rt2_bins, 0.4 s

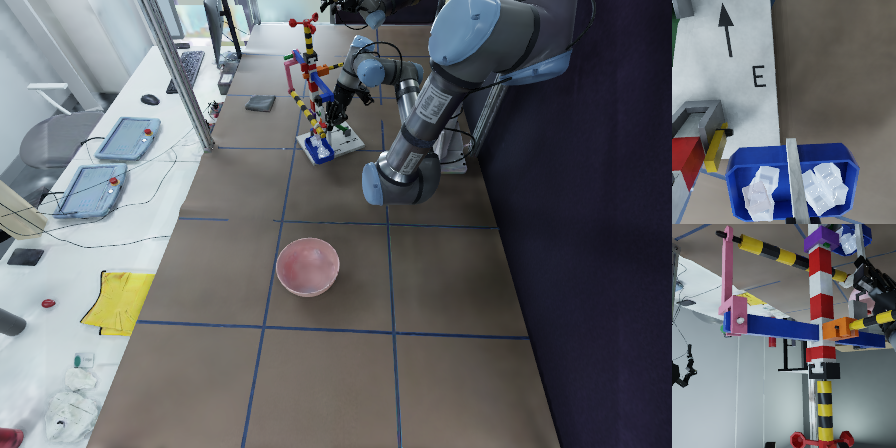R 446 -220 479, 47 86 -22, -88 48 1, 44. L 435 76 191, 38 21 -90, -48 88 1, 11. Camera 360 1117 1016, 3 -58 -82, -100 -4 -2

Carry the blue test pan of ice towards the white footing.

0 128 128 128 128 128 128 126 115 124 131 129 128 119 255
